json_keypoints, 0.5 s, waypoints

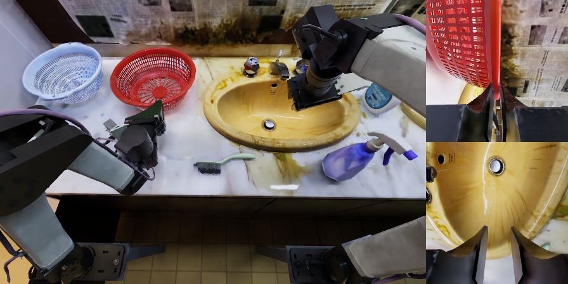R 391 -236 152, 36 -30 -88, -93 -21 -31, 29. L 417 159 97, 98 19 -5, 5 1 100, 8. Camera 51 -16 558, 46 1 -89, 1 -100 0
{"right": {"points": [347.0, -199.3, 257.2, 413.4, -230.4, 159.1, 368.1, -240.9, 144.0]}, "left": {"points": [299.3, 136.7, 102.9, 417.7, 159.4, 110.8, 416.3, 159.1, 82.8]}}

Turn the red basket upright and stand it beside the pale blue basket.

{"right": {"points": [349.2, -200.6, 254.4, 414.7, -232.5, 155.8, 368.1, -243.1, 140.9]}, "left": {"points": [300.4, 136.6, 106.9, 418.3, 160.4, 112.1, 417.6, 159.9, 92.2]}}
